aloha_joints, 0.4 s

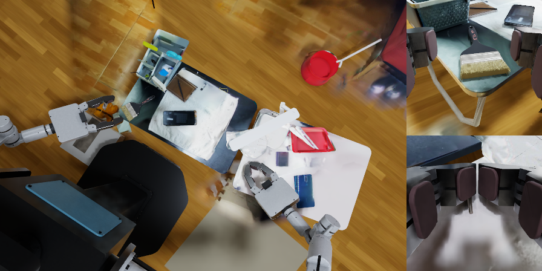R joints 155 -38 -51 49 -152 -60 37, 457 -408 19, 31 73 -61, 91 -41 -3, 13. L joints -39 -86 83 -106 -110 39 121, 338 275 80, 78 -53 -34, -57 -82 -4, 101. Camera 346 -206 1420, 8 5 -100, 54 -84 0
[-0.684, -1.499, 1.448, -1.844, -1.924, 0.686, 2.106, 0.99, 2.710, -0.668, -0.893, 0.854, -2.646, -1.046, 0.643, 0.12]

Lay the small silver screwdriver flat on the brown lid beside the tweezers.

[-0.687, -1.502, 1.455, -1.845, -1.921, 0.682, 2.106, 0.99, 2.682, -0.543, -0.846, 1.011, -2.559, -0.919, 0.569, 0.12]
